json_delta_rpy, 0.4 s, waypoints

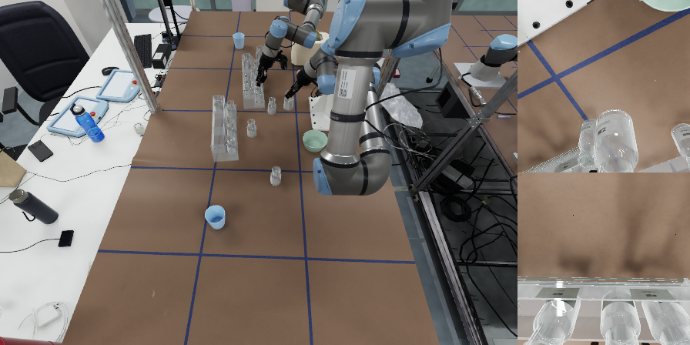R 411 -132 102, 34 2 -94, -8 100 -1, 43. L 257 86 197, 43 -25 -87, 50 87 0, 39. Camera 367 1110 1000, 2 -58 -82, -100 -3 -1

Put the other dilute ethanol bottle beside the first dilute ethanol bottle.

{"right": {"position": {"x": -0.6, "y": -70.8, "z": 65.0}, "rotation": {"roll": 0.1, "pitch": 0.0, "yaw": -0.9}}, "left": {"position": {"x": 160.0, "y": -1.5, "z": -19.1}, "rotation": {"roll": 0.0, "pitch": -0.1, "yaw": 19.5}, "grip": 0.00}}
